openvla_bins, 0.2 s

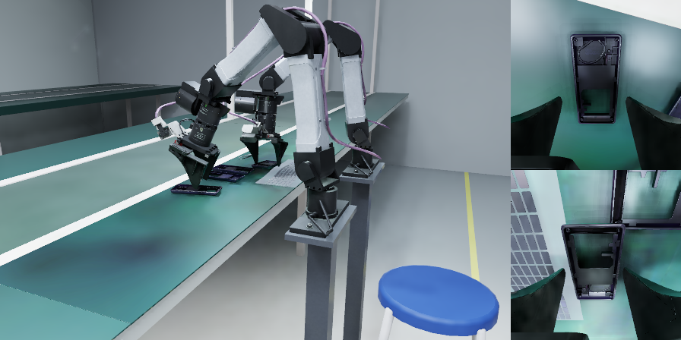R 37 -26 1370, -9 100 2, -92 -9 38, 72. L -145 22 1123, -40 86 31, 19 -25 95, 79. Camera 348, 0 -97 -26

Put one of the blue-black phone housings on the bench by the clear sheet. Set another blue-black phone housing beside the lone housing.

128 128 128 128 128 128 196 128 128 128 128 128 128 234
